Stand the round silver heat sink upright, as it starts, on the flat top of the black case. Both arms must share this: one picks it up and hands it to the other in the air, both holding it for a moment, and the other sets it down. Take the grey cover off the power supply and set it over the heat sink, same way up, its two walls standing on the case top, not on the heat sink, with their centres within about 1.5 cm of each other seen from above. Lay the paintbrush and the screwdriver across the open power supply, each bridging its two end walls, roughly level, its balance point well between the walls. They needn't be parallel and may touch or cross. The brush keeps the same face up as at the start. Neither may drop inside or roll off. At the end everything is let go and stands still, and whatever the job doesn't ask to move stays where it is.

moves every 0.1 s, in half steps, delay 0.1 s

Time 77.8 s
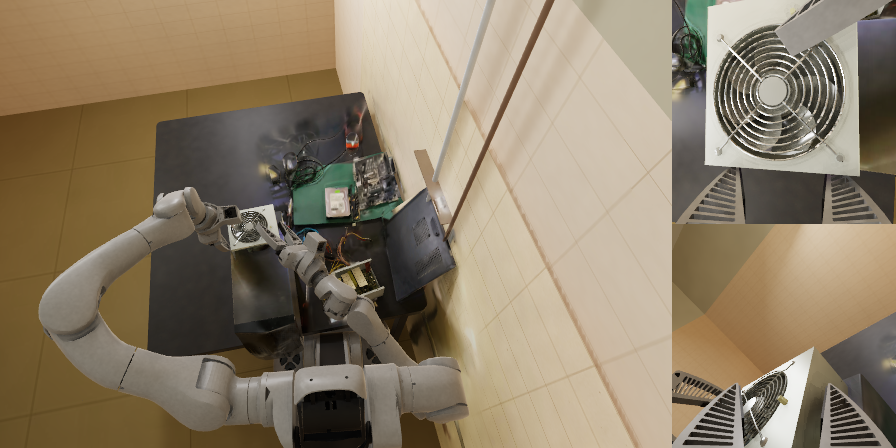C560 R443778411434510575561566545079e546799284 L410784403504596527522525406079e384668306

R495500488 L496498498
R502500493 L493498501
R507500496 L489498499
R514502501 L482498500
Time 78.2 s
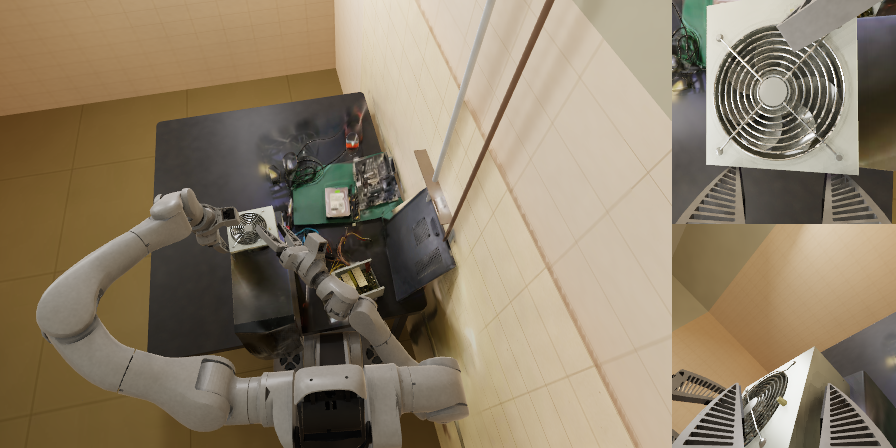C560 R444777410433509573559566546079e548799283 L409784402506596526521525405079e383669305

R518504503 L477498501
R517502501 L481484503e487512488
R516500500 L487472503e490508488
R517500501 L490470503
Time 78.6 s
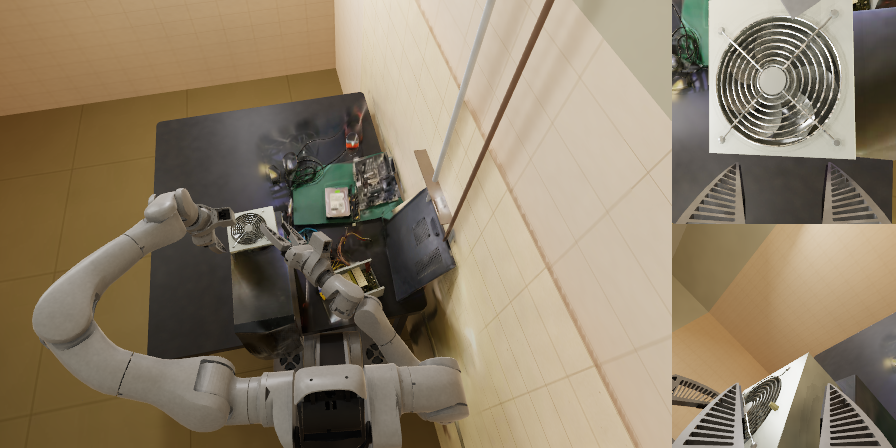C560 R447777411433509573559566546079e550799284 L407782402506596526520525405079e381670303

R517500501 L487468503
R517500501 L487466506
R515500503 L487466506
R514500501 L487468506
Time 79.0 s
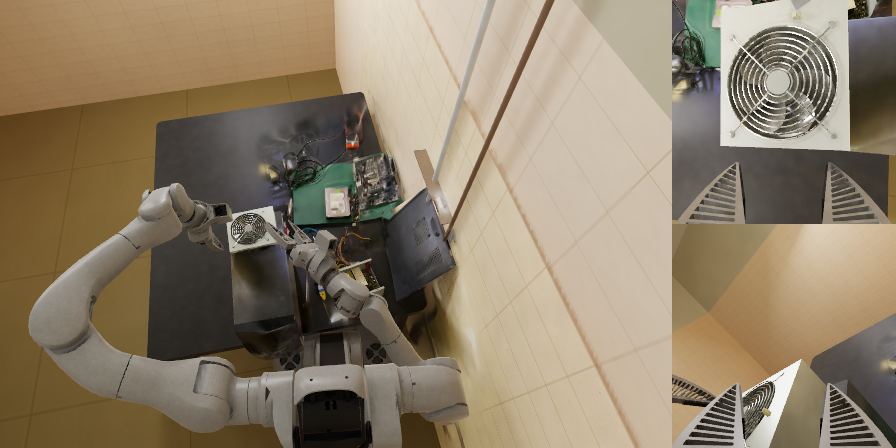C560 R451776412433509573559566546079e552799284 L406777401506596526521524405079e381669301

R511500501 L490470506503500503460
R510500499 L494474505503500503460
R510500499 L495476504501500502467
R508502501 L496478501501500502492
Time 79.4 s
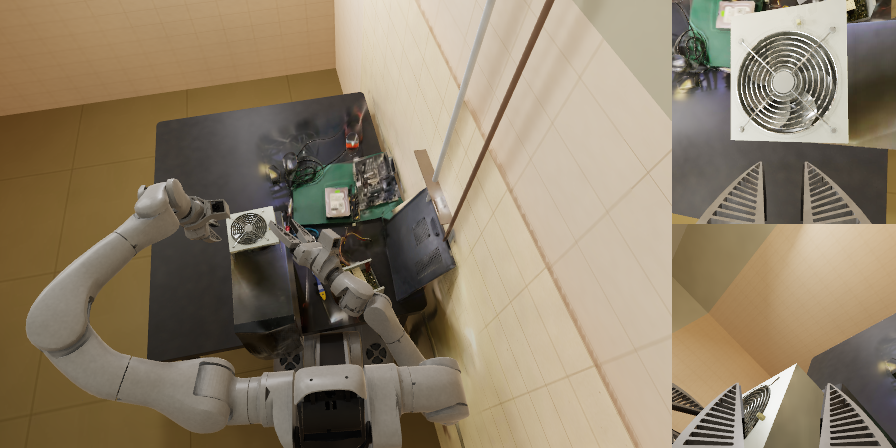C560 R453776412433510573559566546079e553799284 L406772401506596526520525405032e382667299

R507502499 L497478503
R507502499 L497480503
R506500500 L496484501
R506500500 L494486502
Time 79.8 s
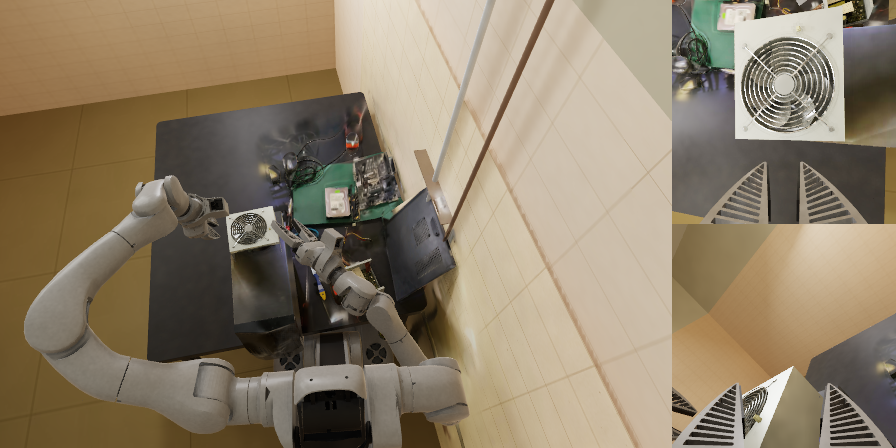C560 R455776413433510573559566546079e554799284 L406769401505596526520525405027e382666298

R504500499 L495486504
R504502499 L495486504
R504502499 L495486504
R504502499 L494488502
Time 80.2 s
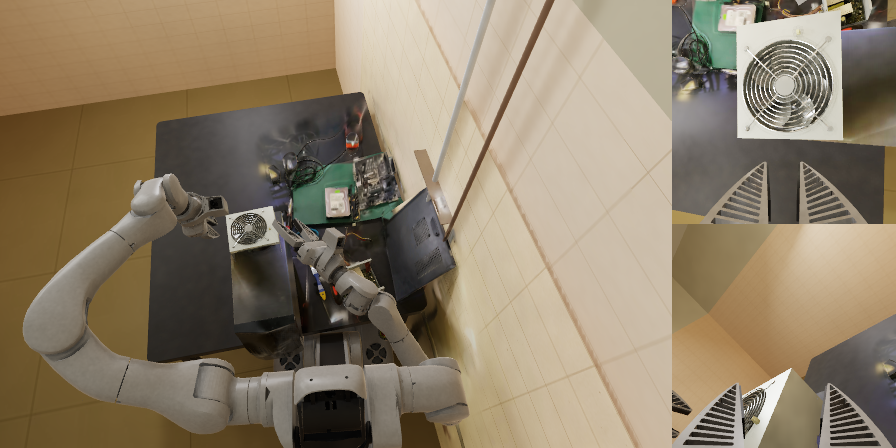C560 R456776413433510573559566546079e554799284 L406767400505596526520525405027e383666298

R503502500 L497488503
R502502499 L497488503
R504502499 L497488503
R504500499 L494488502
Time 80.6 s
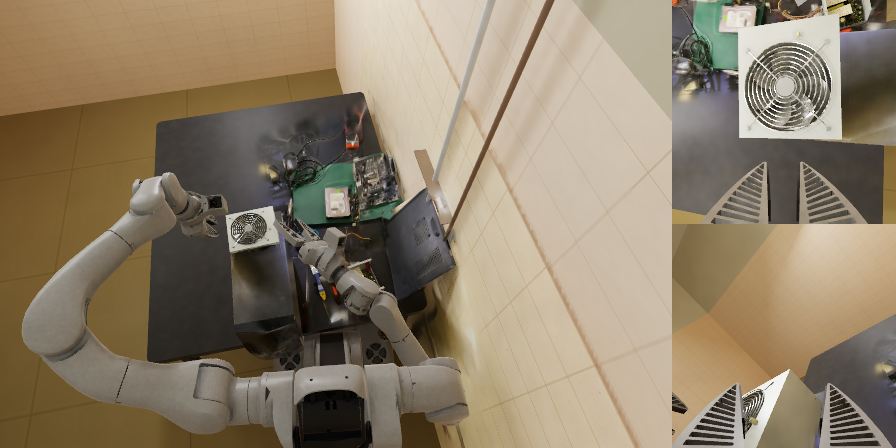C560 R457775413433510573559566546079e555799284 L406766400505596526519525405027e383665297

R504502499 L494488502
R504502499 L497488503
L497488503
R502500499 L497490503
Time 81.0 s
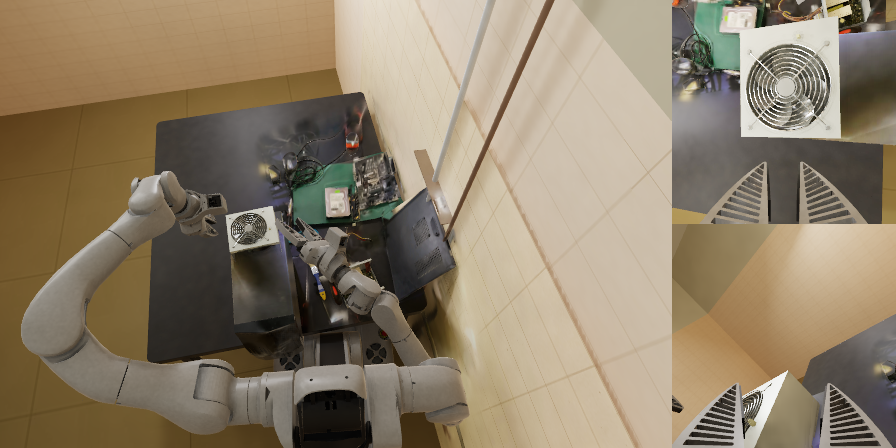C560 R458775413433510573559566546079e555799284 L406764400505596526519525405027e383665296

L497492503
L497496503
L495496504
L495496504
L497496503
L497498503
L497498503
L497498503
L497498503
L497498503
L497498503
L496498501
hold
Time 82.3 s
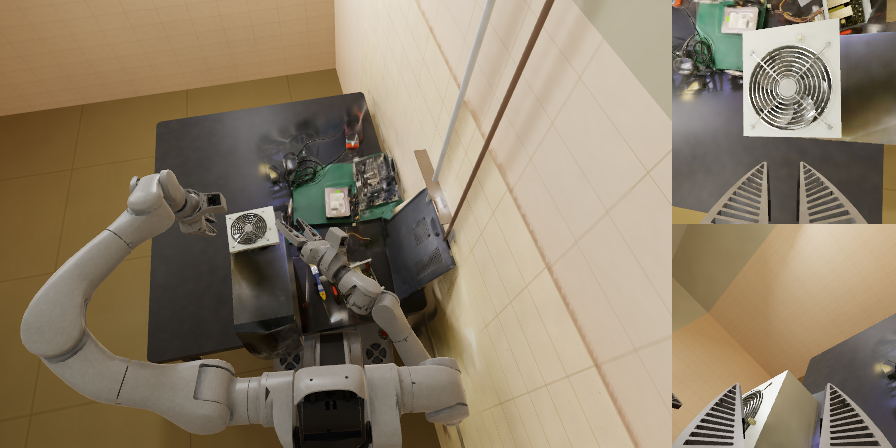C560 R458775413432510573559566546079e556799283 L406763400505596527520525405027e383664296

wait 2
R511506504500502503500e501500492
R540518510495508507500e505500469
R587540518494516511500e512498440
R626560518492524515500e517492412
R664582510490530513500e523484388
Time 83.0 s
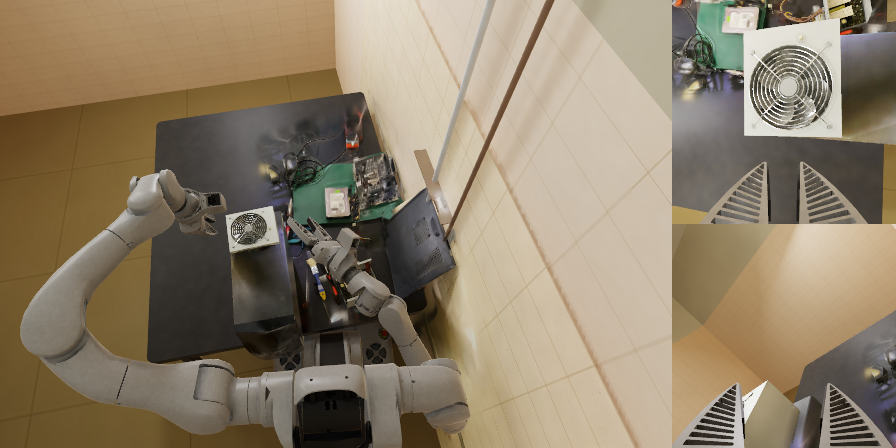C560 R474780417439507579558572539079e558797274 L406763400505596527520525405027e383664296

R693598492491534508500e528472376
R709602470494534502500e530460369
R714594448496532495500e530448369
R704584430498528489500e529438377
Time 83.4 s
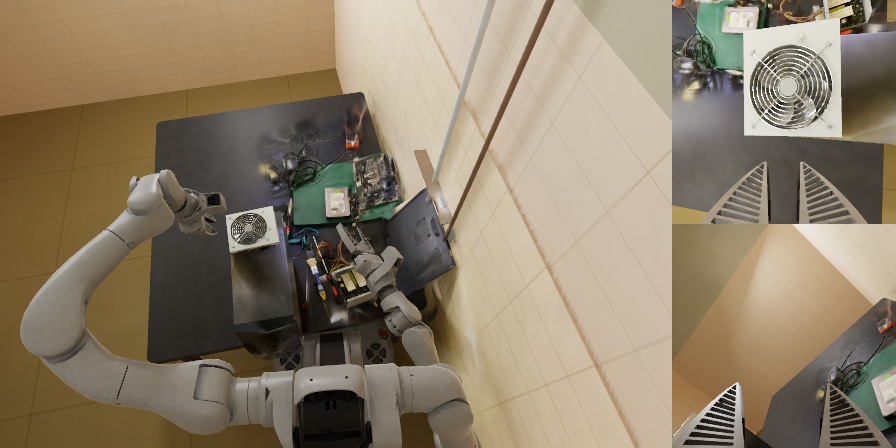C560 R516795414459507591563574523079e563791252 L406763400505596527520525405028e383664296

R679564420500524484500e527434390
R646546422500518484500e524436408
R607532434501510486500e518446432
R563520457499506490500e510464460
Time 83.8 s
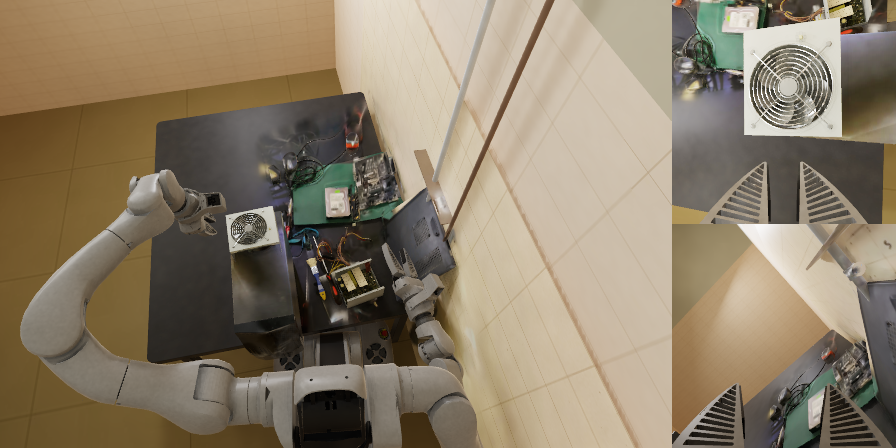C560 R547803401472508596573567516079e568781235 L405763400505596527520525405028e383664296

R526514478e504484480
R506504492
hold
hold
